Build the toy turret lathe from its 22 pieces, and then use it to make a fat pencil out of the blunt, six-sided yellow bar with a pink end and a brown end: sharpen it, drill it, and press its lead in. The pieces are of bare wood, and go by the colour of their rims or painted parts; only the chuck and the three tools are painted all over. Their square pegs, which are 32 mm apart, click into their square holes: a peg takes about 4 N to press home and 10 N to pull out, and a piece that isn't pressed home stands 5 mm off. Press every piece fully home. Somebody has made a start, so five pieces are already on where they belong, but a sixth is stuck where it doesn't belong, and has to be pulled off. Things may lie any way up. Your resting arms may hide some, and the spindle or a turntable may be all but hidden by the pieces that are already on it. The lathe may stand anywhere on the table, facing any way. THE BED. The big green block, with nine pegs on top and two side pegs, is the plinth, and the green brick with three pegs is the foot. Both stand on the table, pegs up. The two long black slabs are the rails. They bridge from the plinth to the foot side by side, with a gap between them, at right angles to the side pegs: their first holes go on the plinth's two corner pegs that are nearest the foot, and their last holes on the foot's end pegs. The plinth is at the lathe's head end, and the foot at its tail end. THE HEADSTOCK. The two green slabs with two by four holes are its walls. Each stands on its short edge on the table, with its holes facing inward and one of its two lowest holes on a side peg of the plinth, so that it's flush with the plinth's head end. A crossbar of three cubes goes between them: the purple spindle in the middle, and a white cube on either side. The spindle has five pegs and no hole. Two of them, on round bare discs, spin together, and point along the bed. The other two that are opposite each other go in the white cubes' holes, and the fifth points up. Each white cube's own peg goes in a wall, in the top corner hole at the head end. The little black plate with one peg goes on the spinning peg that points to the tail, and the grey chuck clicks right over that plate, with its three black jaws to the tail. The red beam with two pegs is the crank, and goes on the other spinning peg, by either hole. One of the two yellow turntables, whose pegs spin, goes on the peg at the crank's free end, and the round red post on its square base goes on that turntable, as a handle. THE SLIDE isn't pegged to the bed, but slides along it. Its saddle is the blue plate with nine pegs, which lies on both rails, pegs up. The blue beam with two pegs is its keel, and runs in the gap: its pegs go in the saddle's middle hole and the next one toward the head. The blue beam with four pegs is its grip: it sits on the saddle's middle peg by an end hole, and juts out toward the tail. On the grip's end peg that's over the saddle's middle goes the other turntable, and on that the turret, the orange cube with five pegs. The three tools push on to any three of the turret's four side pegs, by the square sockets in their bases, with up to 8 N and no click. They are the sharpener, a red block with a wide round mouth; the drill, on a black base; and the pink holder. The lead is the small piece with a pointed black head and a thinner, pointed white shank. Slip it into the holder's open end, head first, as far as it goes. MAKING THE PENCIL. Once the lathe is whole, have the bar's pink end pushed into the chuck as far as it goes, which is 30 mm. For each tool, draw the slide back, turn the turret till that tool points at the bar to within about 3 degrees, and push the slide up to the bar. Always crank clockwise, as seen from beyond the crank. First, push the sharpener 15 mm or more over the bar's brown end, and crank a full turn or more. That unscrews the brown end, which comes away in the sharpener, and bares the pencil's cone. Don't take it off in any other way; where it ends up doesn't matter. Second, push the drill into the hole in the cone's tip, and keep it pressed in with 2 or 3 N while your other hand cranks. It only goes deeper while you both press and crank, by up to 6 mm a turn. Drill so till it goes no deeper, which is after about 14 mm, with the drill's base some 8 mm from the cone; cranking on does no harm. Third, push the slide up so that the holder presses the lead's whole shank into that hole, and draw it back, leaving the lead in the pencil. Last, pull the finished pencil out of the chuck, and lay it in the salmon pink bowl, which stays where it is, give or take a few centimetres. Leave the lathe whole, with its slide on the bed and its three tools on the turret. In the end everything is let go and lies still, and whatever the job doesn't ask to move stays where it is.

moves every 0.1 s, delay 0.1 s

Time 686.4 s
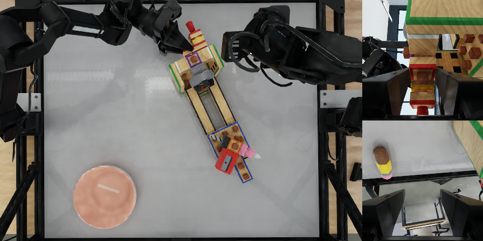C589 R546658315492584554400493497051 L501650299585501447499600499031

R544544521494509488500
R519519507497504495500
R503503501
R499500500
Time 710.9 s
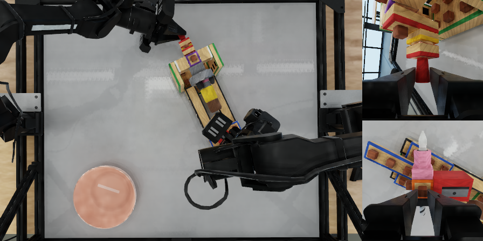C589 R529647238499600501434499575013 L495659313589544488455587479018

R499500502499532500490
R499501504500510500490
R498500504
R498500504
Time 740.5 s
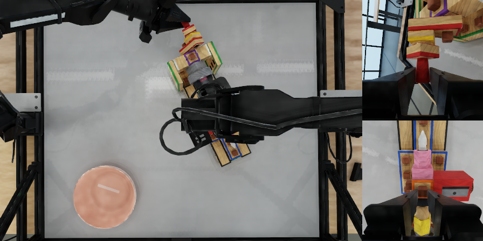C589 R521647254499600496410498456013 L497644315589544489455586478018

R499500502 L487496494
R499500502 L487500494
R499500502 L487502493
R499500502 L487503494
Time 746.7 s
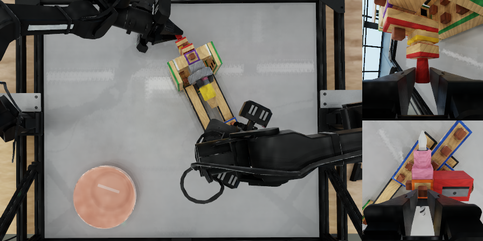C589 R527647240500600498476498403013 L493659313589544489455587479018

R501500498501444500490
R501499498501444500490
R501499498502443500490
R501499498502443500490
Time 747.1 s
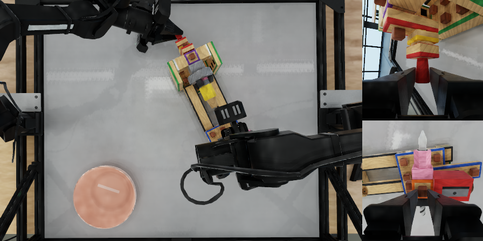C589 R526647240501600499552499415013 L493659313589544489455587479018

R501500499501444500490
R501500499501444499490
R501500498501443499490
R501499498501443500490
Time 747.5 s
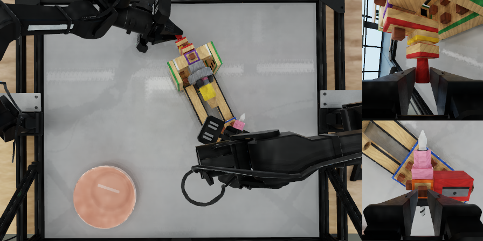C589 R527647239502600500597498476013 L493659313589544489455587479018

R500499499501444500490
R500499499501444500490
R500499500500466500490
R499499501500488500490
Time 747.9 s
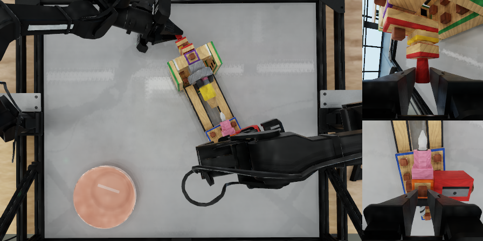C589 R527647239502600501588498547013 L493659313589544489455587479018

R499500502
R498500504
R498499504
R498499504
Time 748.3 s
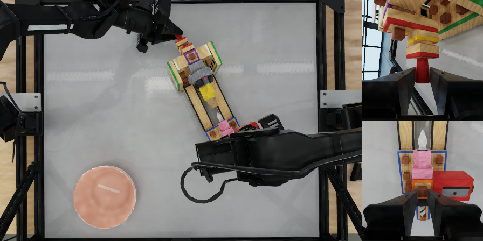C589 R527647240502600500590498544013 L493659313589544489455587479018

R498499504
R498500504
R498500504
R498500503
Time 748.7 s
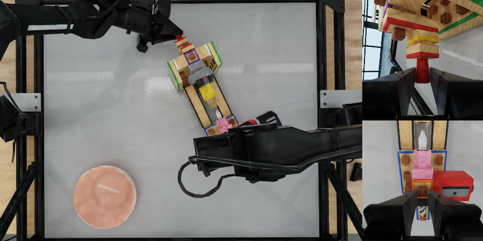C589 R526647242502600500590498544013 L493659313589544489455587479018

R499500502
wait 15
R499499502
R498499503
R498500504
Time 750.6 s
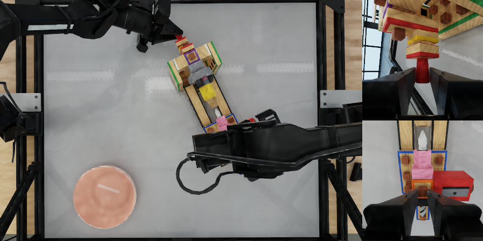C589 R525647243502600500590498544013 L493659313589544489455587479018

R498500504
R498500504
R498499504
R498499504
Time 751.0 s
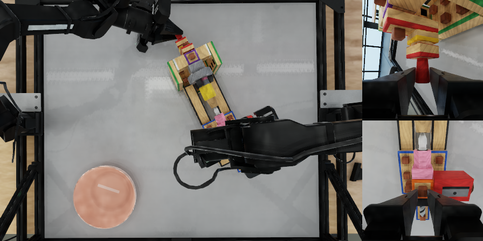C589 R525647244502600500590498544013 L493659313589544489455587479018

R498500505
R498500504
R498500504
R498500504
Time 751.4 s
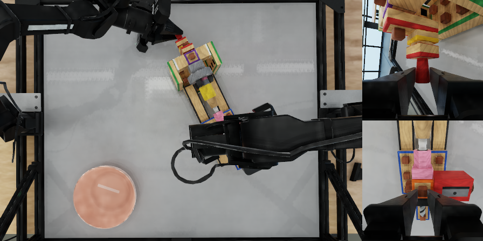C589 R524647246502600500590498544013 L493659313589544489455587479018

R498500504
R498499504
R498500505
R498500505
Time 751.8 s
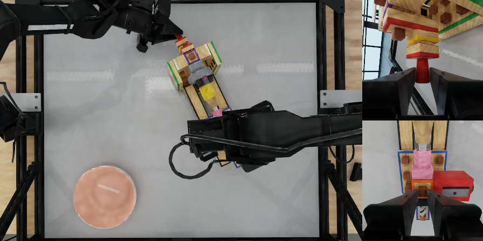C589 R523647247502600500590498544013 L493659313589544489455587479018

R498500504
R498499504
R498500505
R498500504
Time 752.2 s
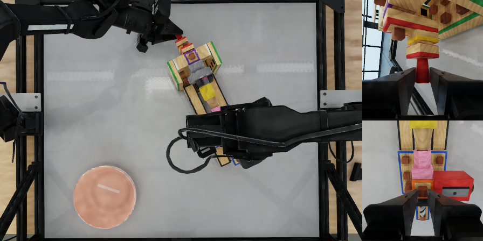C589 R523647249502600499590498544013 L493659313589544489455587479018

R498500504
R498500504
R499500502
hold
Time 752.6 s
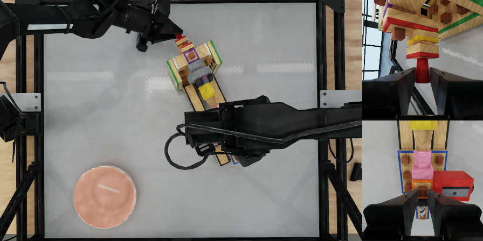C589 R522647249503600499590498544013 L493659314589544490455587479018

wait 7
R499500503
R498500504
R498499504
R499500504
R499500504
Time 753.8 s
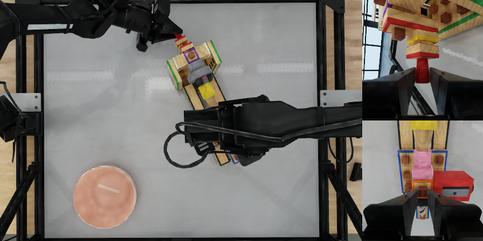C589 R522647249503600498589498545013 L493659314589544490455587479017

R499500503
R502500497 L500500500
R504500492 L500499502
R505500489 L499500502
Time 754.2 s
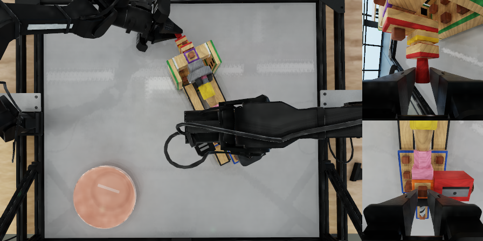C589 R522647249502600501589498545013 L493659314589544490455587479017

R504500491 L499499502
R505500489 L499500502
R506500487
R506500486
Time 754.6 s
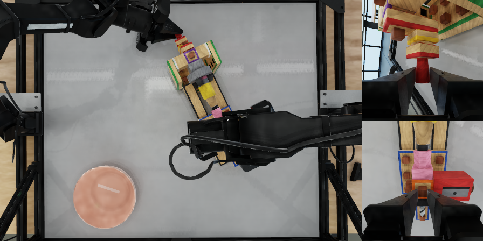C589 R524647246501600502590498544013 L493659314589544489455587479017

R505499489
R505499490
R505500490
R504500490
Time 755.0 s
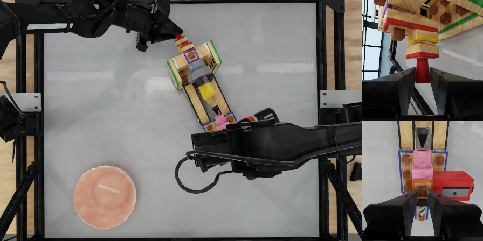C589 R526647242501600501590498544013 L493659314589544489455587479017

R503499491
R503499492
R503499493
R503500494
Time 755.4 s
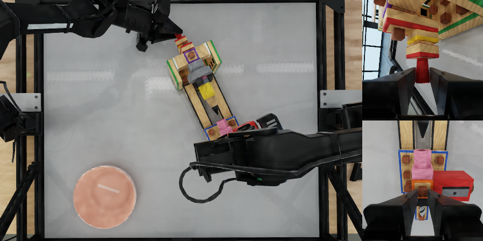C589 R527647240501600502590498544013 L493659314589544489455587479017

R503500495
R503499494
R503499494499500500490
R503499494
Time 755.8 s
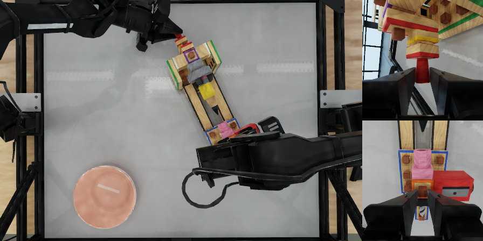C589 R528647238501600501590498544013 L493659314589544489455587479017

R503499494
R503500495
R503500495
R503500494
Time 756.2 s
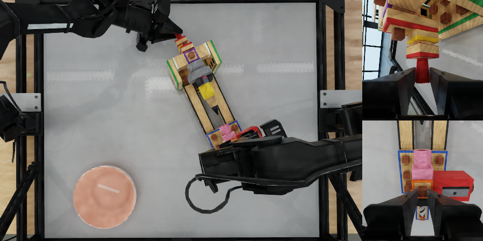C589 R528647237501600501590498544013 L493659314589544489455587479017

R503500494
R503499494
R502499496
R501499497498523499490
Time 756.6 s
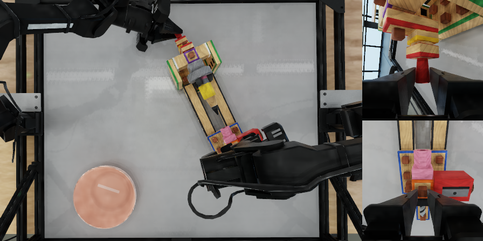C589 R529647235501600502590498544013 L493659314589544489455587479017

R501499498497545499490
R501500498497556500490
R501500498498555500490
R501499499498555499490
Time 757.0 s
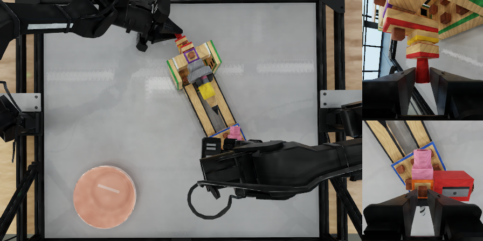C589 R529647235501600500597499477013 L493659314589544489455587479017

R501499499497556499490
R500499499497556500490
R501500498498556500490
R501500498498533499490
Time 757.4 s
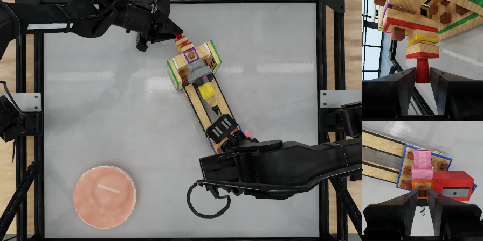C589 R528647236501600499552498415013 L493659314589544489455587479017

R501499499499511499490
hold
hold
hold
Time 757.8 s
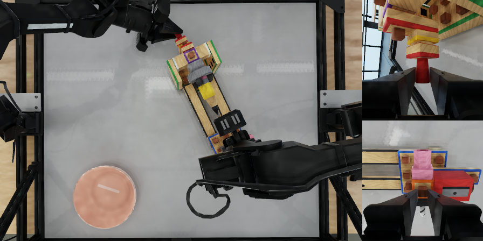C589 R528647236501600498544498410013 L493659314589544489455587479017

hold
hold
hold
hold
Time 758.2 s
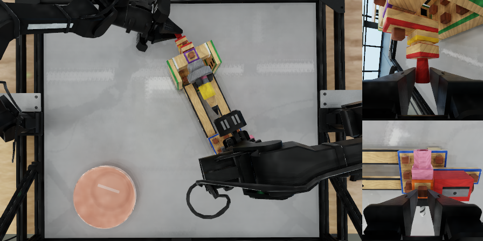C589 R528647235501600498544498410013 L493659314589544489455587479017

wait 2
R499500500500500501514 L500499500500499500515
R500500500500500501506 L500500500500499500515
L500500500501500500513
hold
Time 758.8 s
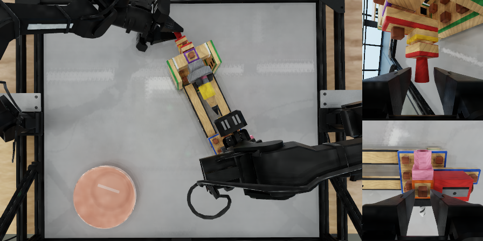C589 R529647235501600498544498410019 L493660314589544490455587479031

hold
hold
hold
R499497499 L494498501
R499494500 L489495502
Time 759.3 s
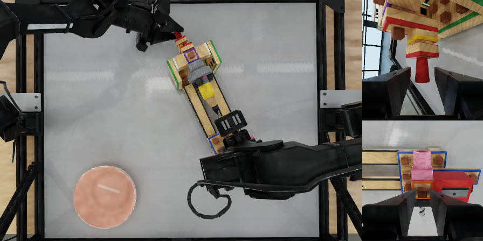C589 R529647235501600498544498410019 L492659314589544490455587479031

R499493500 L487493502
R500494500 L488494502
R500491500 L489488499500499503500
R500487500 L490481496501498505500
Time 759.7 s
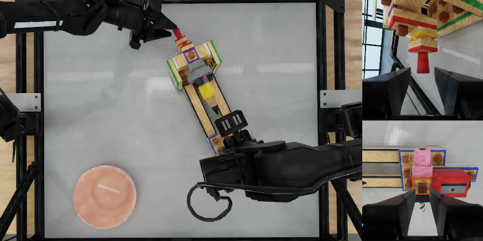C589 R528643235501600498544498410019 L487655314588546491453586478031

R502485501499500503500 L495477491503496507507
R504484501499500506500 L500476489504495508507
R506484502499500507500 L503477486503495510509
R506483502498500507500 L503478486503496511506
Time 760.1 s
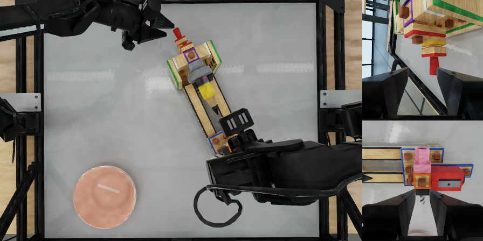C589 R530637235495600496544499410019 L487646310583555498446581479039

R506488502498500506500 L503483487502497509508
R504493501499500505500 L503488489501498507505
R504495501499500505500 L503490491500499506500
R504495501499500505500 L503490491500499506500
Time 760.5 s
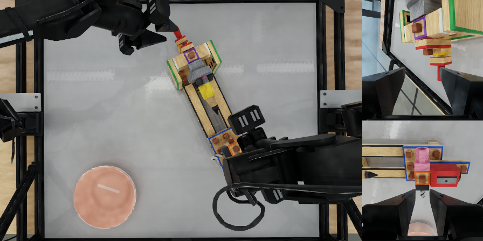C589 R531633236487599494543500410019 L488640306577564501438575478046

R504495502499500505500 L504491490500499506500
R505495501499500504500 L504492489500498507500
R504495501499500505500 L505491489500498507500
R504495501499500504500 L504492490500499506500
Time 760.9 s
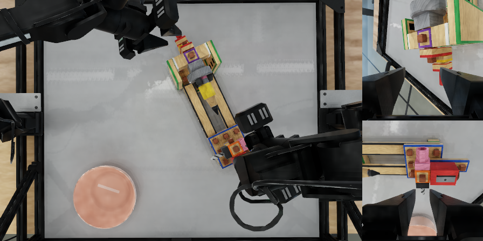C589 R533631237481598492543502410019 L490636301571571502431569477046

R504496501499500505500 L505495490501498505500
R505496501499500505500 L505497489501496506500
R504496501499500505500 L506497488502495506500
R504496501499500504500 L505496489502496505500
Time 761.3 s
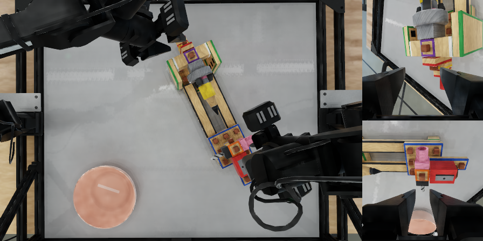C589 R535629237474596491543503410019 L492634297564576507427563474046

R504496501499500504500 L505499488502495504500
R504497502499500505500 L507500488503494503500
R505496501499500505500 L507501488504493502500
R504496501499500505500 L506501489504494502500
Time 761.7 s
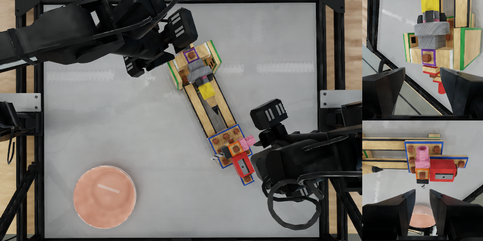C589 R536628238467594489542504410019 L495634292560578515427562471046

R504496501499500505500 L507502488503495502500
R505498501500500504500 L507502488502495501500
R505497501499500505500 L507503488502495501500
R504498501499500504500 L506503489502496501500
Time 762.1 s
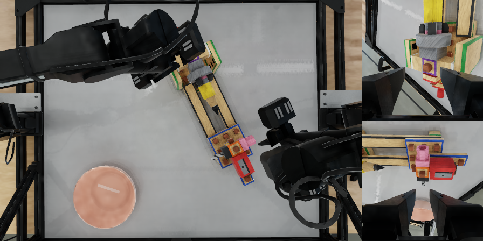C589 R538626238462592488543505410019 L498634287558579521428562469046

R504497501499500505500 L506503489502497501500
R505498501499500505500 L506504488
R505498501499500505500 L507505487501498500500
R504498501499500504500 L506504488501498500500
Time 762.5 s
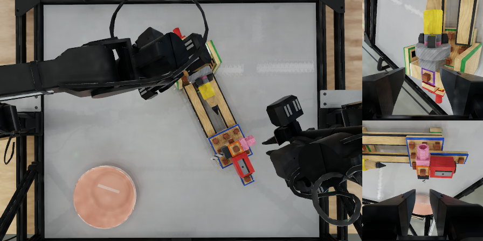C589 R540625239456589487542507409019 L500636282557579524428562468046

R502498501 L505505489501498501500
L505505489
L505506488
R499500500 L505505489500499501500
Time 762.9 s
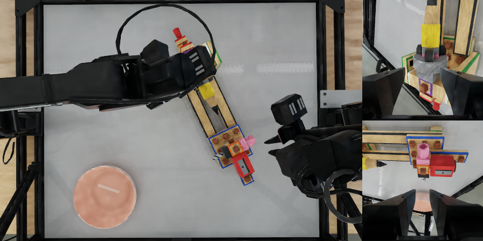C589 R540625239454588486541507409019 L502638278556579526428561467046

L503503494
L503502494
L503504493
L503504492
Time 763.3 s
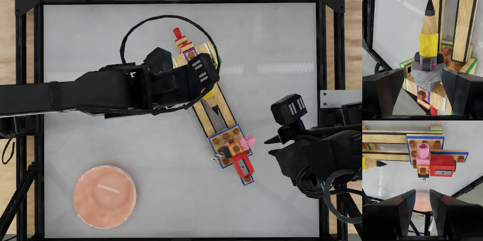C589 R540625239454588486542507409019 L504639274555579526428561466046

L503504493500500501500
L503503494
L503503494
L502503494
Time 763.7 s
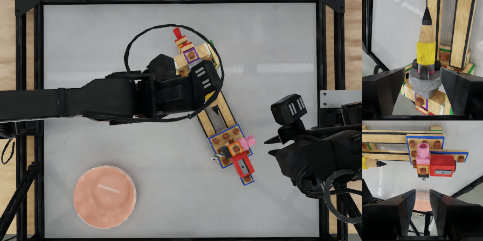C589 R540625239454588486542507409019 L505641272554580526428560466046

L501502496
L501503498
L502503498
L503504498
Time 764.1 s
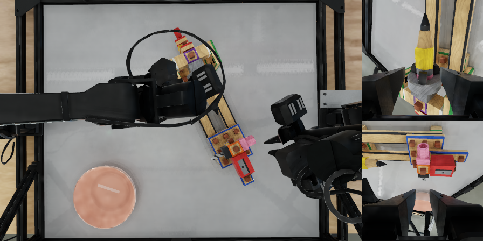C589 R540625239454588486542507409019 L506642271554580526428560466046

L503504498
L503504499
R500501500 L502503499501500501500
L503503499
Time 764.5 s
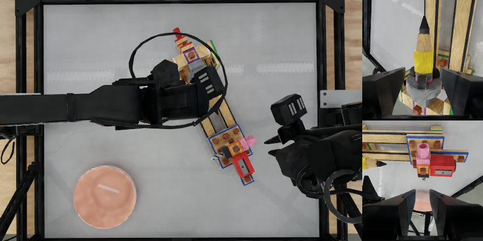C589 R540625239454588486542507409019 L507643271554580527428560466046

L503503498
L502504498
L502504499
L502503499
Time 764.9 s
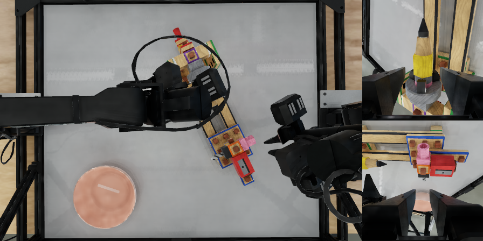C589 R540625239454588486542507409019 L508644270554580527427560467046

L501502499
hold
hold
hold
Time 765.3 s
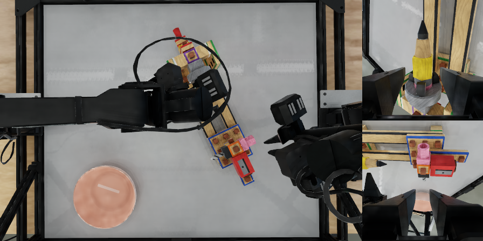C589 R540625239454588486542507409019 L508645270553580527427560467046

hold
L502503500
L503505501499499501500
L504505501
L504504502
L503504502
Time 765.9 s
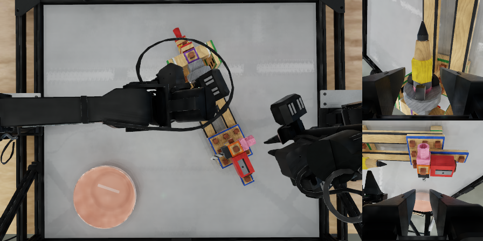C589 R540625239454588486542507409019 L509647271552581527427559465046

L503503501
L503504501
L503504501
L502503501
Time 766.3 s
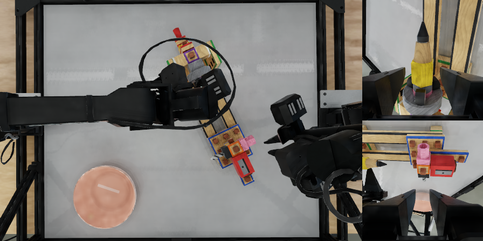C589 R540625239454588486542507409019 L510648271552581527427559465046

L502503501
L503504501
L503504501
L503504501
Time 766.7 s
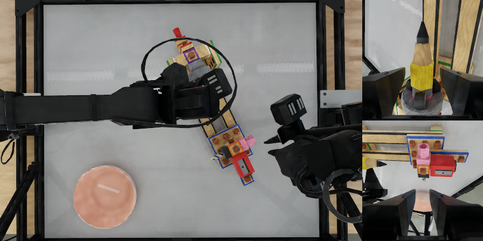C589 R540625239454588486542507409019 L511650271552581527427559465046

L502504501
L502504501
L501502501
hold
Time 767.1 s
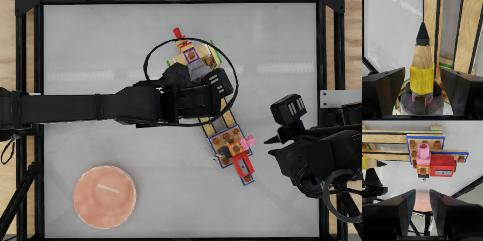C589 R540625239454588486542507409019 L512651272552581527427559465046

L501500499500501500460
L501500499500501500460
L500499501500500500466
L500500500500500500469
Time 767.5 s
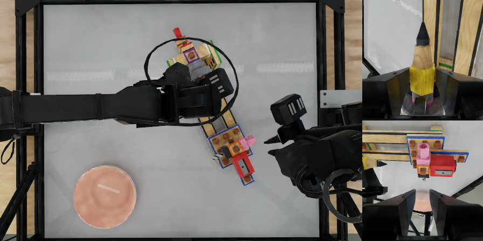C589 R540625239454588486542507409019 L512651272553581527427559466032

L500500500500500500469
L500500500500500500469
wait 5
L501500498
L502499497500499499490
L503499497500498499490
L502500497
